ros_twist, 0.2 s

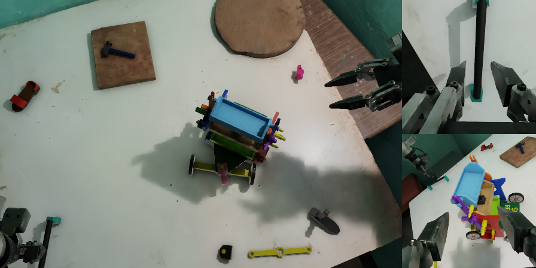R 507 -93 277, -14 89 -43, 93 -3 -38, 60. L 190 501 78, 4 2 -100, 1 -100 -2, 30. Camera 183 140 922, 33 2 -94, 6 -100 0

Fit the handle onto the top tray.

right_twist: {linear: {x: 0.000, y: 0.000, z: 0.000}, angular: {x: 0.00, y: 0.00, z: 0.00}}
right_gripper: {position: 0.060}
left_twist: {linear: {x: -0.005, y: -0.003, z: -0.056}, angular: {x: 0.00, y: 0.00, z: 0.01}}
left_gripper: {position: 0.028}
